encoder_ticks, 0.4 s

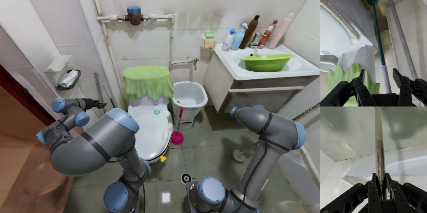R joints -128 -138 -85 -47 51 -108, 372 -898 377, -38 -50 -78, 90 -40 -19, 23. L joints -40 -94 -114 -51 43 254, 581 411 654, 65 -37 -67, 49 87 0, 62. Camera -118 26 1369, 67 -4 -74, -6 -100 0
594,478,1078,1512,2632,821,23,1590,982,755,1464,2535,4935,62

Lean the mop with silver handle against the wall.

593,474,1082,1508,2636,819,62,1590,982,755,1464,2535,4935,63
